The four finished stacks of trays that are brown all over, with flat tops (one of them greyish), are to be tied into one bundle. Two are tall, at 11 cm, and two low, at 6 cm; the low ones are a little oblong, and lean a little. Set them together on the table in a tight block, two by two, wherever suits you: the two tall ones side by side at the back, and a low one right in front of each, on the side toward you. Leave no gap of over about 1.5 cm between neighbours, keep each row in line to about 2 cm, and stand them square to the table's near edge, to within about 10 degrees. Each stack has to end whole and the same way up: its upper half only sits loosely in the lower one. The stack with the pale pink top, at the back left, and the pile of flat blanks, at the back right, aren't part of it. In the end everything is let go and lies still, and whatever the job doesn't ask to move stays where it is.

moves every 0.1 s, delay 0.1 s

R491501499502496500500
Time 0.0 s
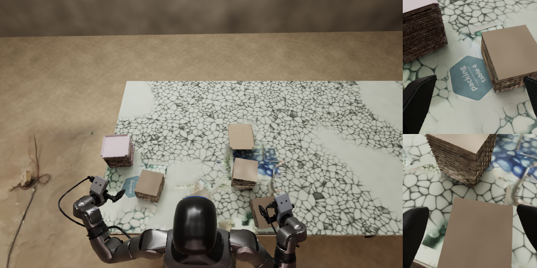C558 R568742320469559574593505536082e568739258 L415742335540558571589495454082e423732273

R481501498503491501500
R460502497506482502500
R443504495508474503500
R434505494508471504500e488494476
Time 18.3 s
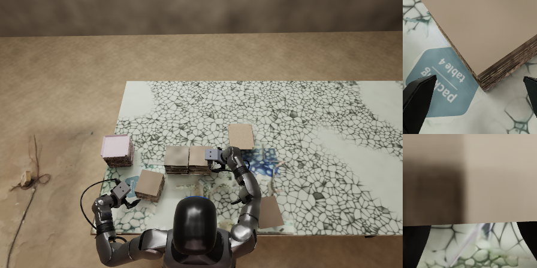C558 R516768372451586513504487599076e552724319 L428767336553568550564506423082e424734273

R541488462497511517500 L515523507494513507500
R541481455498511520500 L518517506496507504500
R545477452499512520500 L522509502498501502500
R543474454501512519500 L525504500499498500500
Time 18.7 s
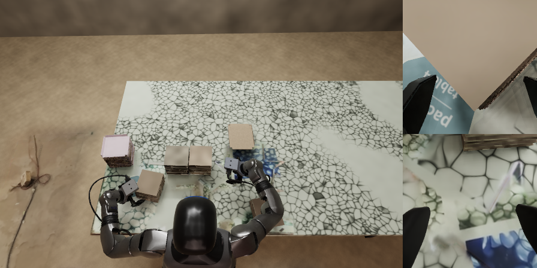C558 R536767356439578516522497598080e570725303 L434773339554573541555506417082e425735277

R544474455503511516500 L532501497499496500500
R544474457504511514500 L539500497500495500500
R542475462505510512500e512477448 L546499496500494499500
R540474467506510509500e505483456 L548499497500493500500
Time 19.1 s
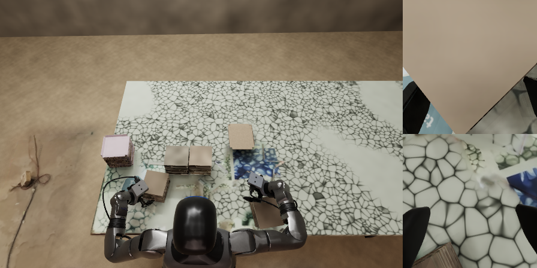C558 R554764336431569523536505593080e580718281 L446774338551574544561506421082e427738274

R546476466506510505500 L548499497500493500500
R552479461504510502500 L547500497500493500500
R555484456503510499500 L537500500500495500500
R556488452501509497500 L528500501499496501500
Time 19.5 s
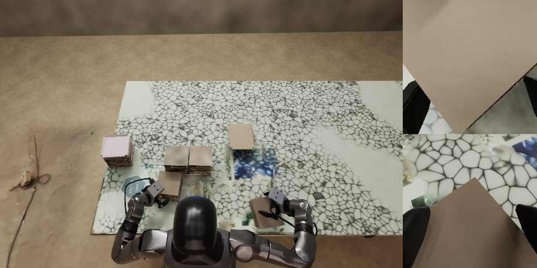C558 R570759320430564532546506589080e581715267 L462774338548573549567505426082e431743275

R547494457499507495500 L516501501
R538498463497506495500 L510501500
R524501475497504496500e500489497 L506501500
R516501484497503497500e501486501 L505500500
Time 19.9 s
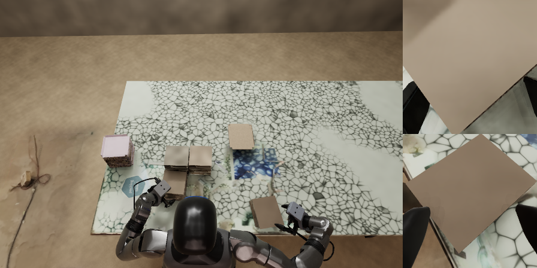C558 R583757308435566537551503586080e579715261 L465774338545575549569505428082e433745277

R508500491498502499500 L505500500
R505500495498503500500 L505500500
R504501495497503500500 L505499500
R504501495497503499500 L503499500
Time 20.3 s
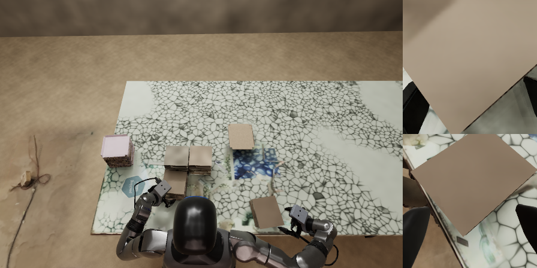C558 R583757308434566536550503586080e580713261 L465774338545574549569506428082e433745277

R504501495497503499500 L502499500
R504501495497502499500
R503499498
R502500498
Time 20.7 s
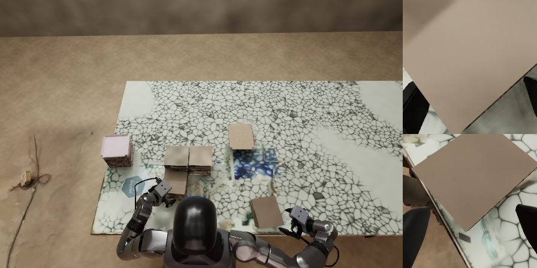C558 R584757307435567536552504585080e580712261 L465774338546574549569505428082e433745277

R502500498
hold
hold
hold
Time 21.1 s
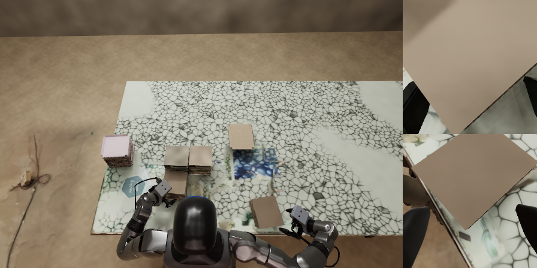C558 R584757306436567536552504585080e580712261 L466774338546574549569505428082e433745277

hold
R500510499500502499500 L497499497500501499500
R499520498499503498500 L494499494
R495536499498504496500 L482492487499504497500
R492544501497505495500 L471485482498506496500
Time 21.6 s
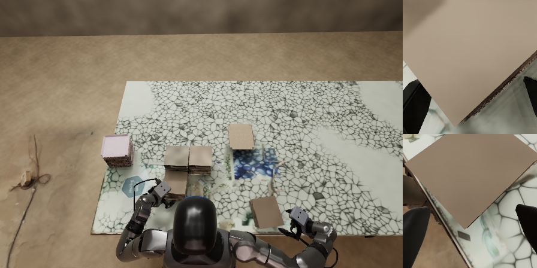C558 R585763307439569539557503582080e579714261 L464773336548574547567504426082e432744274

R485537506497503496500 L472481485499505496500
R481526509496501497500 L478481491501502497500
R477513510497501499500 L487488497
R475506510498502500500 L492495499
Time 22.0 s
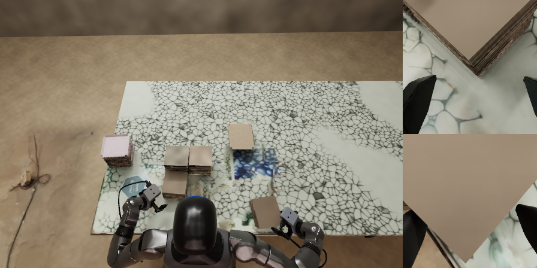C558 R580772310444572540560502580080e579716260 L456768331554572544563501422082e429740269

R467502511499505500500 L496499500
R460500515501506501500 L496500500
R453498517501507501500 L496501500
R451498519502507502500 L496501500
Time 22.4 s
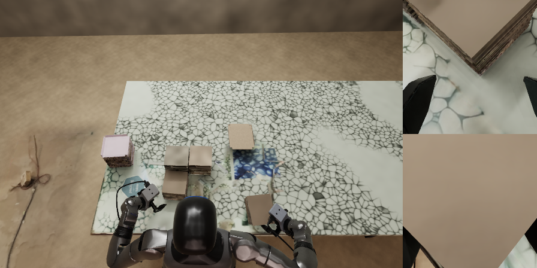C558 R568774313448573544567503574080e579712259 L456767331554571544563501422082e428739269

R449498518501508501500 L497501499
R449499517500508502500 L498501499
R448500514499505502500
R449500514
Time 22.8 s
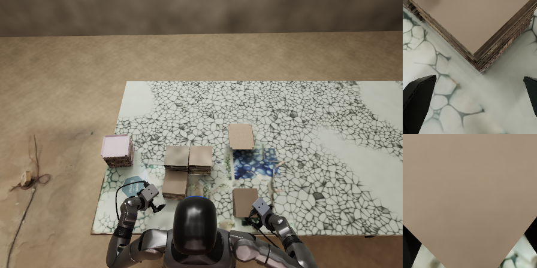C558 R552773321453573550574502567080e580712263 L456768331554572544563501423082e428739269

R449501512
R450503510497500502500
R450505506495499501500
R451507504495499501500
